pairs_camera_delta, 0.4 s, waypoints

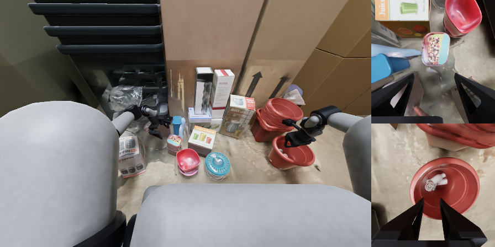R 560 116 641, 7 60 80, 98 -17 5, 35. L -131 54 732, 40 73 55, -33 68 -66, 89. Base. Camera 736, 1 -70 -72

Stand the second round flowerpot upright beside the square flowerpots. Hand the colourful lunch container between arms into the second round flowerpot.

R: position x=-28 y=-118 z=-4 rotation rx=+17.6 ry=-15.6 rz=-1.5 grip=+1 | L: position x=+0 y=+0 z=+0 rotation rx=+0.0 ry=+0.0 rz=+0.0 grip=+1 | base forward=+0 left=+0 turn_left=+0.0
